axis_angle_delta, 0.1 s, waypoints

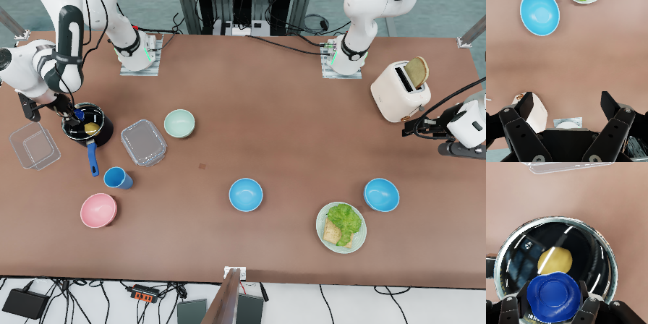R 385 -662 139, -5 -5 -100, -87 -48 7, 58. L 565 525 399, -17 -6 -98, -5 -100 7, 89. Camera 868 35 1036, -32 -1 -95, -2 100 0

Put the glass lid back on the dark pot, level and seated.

right position: 0.5 0.0 -0.5; rotation: 0.76 -0.50 0.42 2.8; gripper: 1.7
